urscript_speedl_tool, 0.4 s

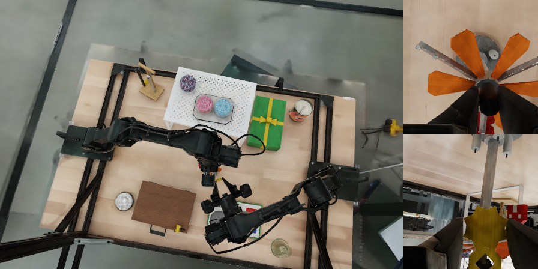R 66 1024 106, -28 48 83, -92 11 -37, 27. L 34 989 170, 14 99 -4, -8 -3 -100, 11. Camera 1147, 0 96 27, 100 0 0

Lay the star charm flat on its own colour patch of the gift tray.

speedl(in_tool([0.007, -0.001, -0.015, 0.00, 0.00, 0.00]), a=5) # right
rq_move(202) # right
speedl(in_tool([0.000, 0.000, 0.000, 0.00, 0.00, 0.00]), a=5) # left
rq_move(255) # left
